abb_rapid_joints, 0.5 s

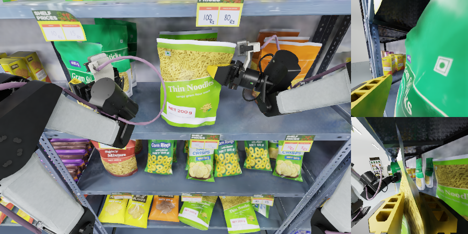R joints 13 100 55 67 -59 26, 386 -48 209, 28 94 20, 96 -26 -11, 25. L joints -20 87 33 86 -66 27, 351 315 195, 63 74 22, 75 -66 5, 75. Camera -137 47 427, 79 3 -62, 2 -100 -1
T_ROB_R: MoveAbsJ [12.7,99.5,55.3,66.6,-58.9,25.8], vmax, fine, tool0;
T_ROB_R: g_MoveTo 25.2;
T_ROB_L: MoveAbsJ [-19.9,86.8,33.2,86.2,-65.6,27.4], vmax, fine, tool0;
T_ROB_L: g_MoveTo 75.4;

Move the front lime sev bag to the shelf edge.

T_ROB_R: MoveAbsJ [11.0,100.3,52.1,70.4,-61.7,26.9], vmax, fine, tool0;
T_ROB_R: g_MoveTo 19.1;
T_ROB_L: g_MoveTo 75.6;
